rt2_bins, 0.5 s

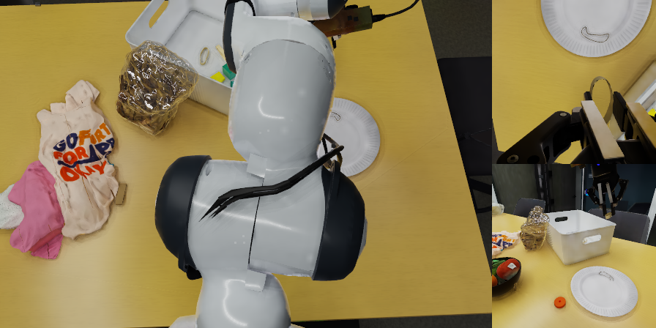R 583 -257 250, 2 -24 -97, 9 97 -24, 26. Camera -2 -5 1014, 40 -5 -92, -14 -99 0

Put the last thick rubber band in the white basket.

0 205 182 93 128 124 135 254
